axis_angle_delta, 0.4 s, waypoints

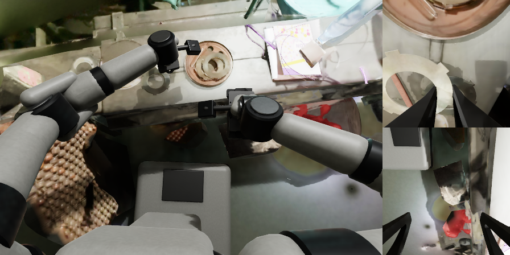R 297 -184 137, -1 1 -100, 100 -1 -1, 89. L 499 27 55, 0 0 -100, -96 -27 0, 20. Camera 145 -76 744, 20 3 -98, 1 -100 -3

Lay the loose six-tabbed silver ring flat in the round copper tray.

right position: 0.0 0.0 0.0
left position: 0.4 -10.2 -0.7; rotation: 0.00 -0.04 -1.00 10.5; gripper: 0.0
